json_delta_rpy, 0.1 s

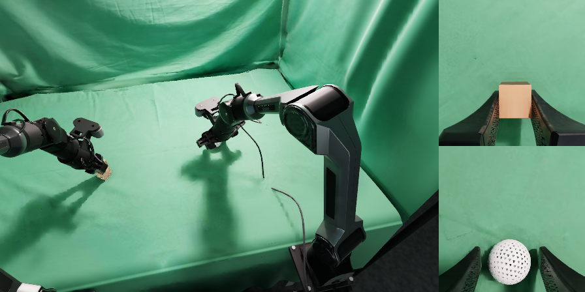R 407 -124 22, 37 16 -92, 39 -92 0, 58. L 357 225 51, 31 -23 -92, -59 -81 1, 29. Camera -160 -19 664, 64 -13 -76, -21 -98 0

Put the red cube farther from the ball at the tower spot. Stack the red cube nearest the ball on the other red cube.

{"right": {"grip": 0.53}, "left": {"position": {"x": -0.5, "y": -0.1, "z": -0.4}, "rotation": {"roll": 0.1, "pitch": 0.0, "yaw": 0.1}, "grip": 0.58}}
